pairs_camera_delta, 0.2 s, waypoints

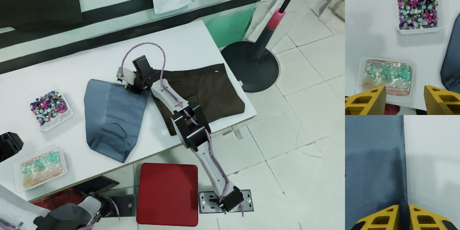R -209 -141 912, -70 1 71, 25 -93 26, 9. L -490 91 575, -25 -8 97, 85 -50 18, 38. Camera 832, -1 -36 -93

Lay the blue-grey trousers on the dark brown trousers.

R: position x=+12 y=-13 z=-48 rotation rx=-1.3 ry=+3.9 rz=+4.8 grip=-9 | L: position x=+0 y=+0 z=+0 rotation rx=-0.1 ry=+0.0 rz=+0.0 grip=+1
